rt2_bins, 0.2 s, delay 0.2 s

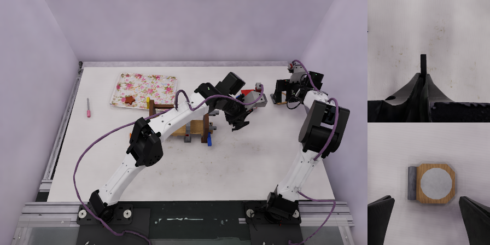R 513 -445 62, 76 13 -64, 15 -99 -2, 85. L 308 -204 158, 3 -74 -68, -99 -10 6, 7. Camera -189 24 952, 53 -1 -85, 0 -100 0

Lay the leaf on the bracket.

0 128 128 128 128 128 128 0 134 139 128 128 128 129 255
